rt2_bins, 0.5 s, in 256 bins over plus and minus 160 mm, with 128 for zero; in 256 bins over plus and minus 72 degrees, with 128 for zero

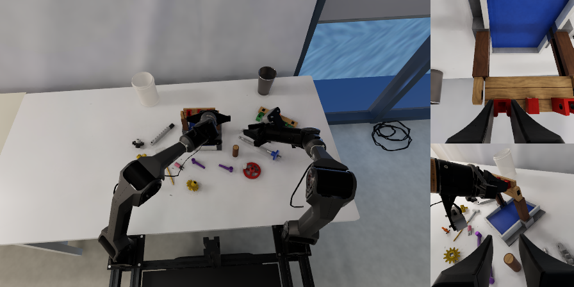R 370 -174 188, 45 79 -41, 74 -59 -33, 31. L 466 -26 168, 76 -3 -65, 5 100 2, 20. Camera -124 -39 979, 49 0 -87, -5 -100 -3

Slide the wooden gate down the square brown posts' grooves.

0 128 128 128 128 128 128 176 126 129 125 128 125 128 255
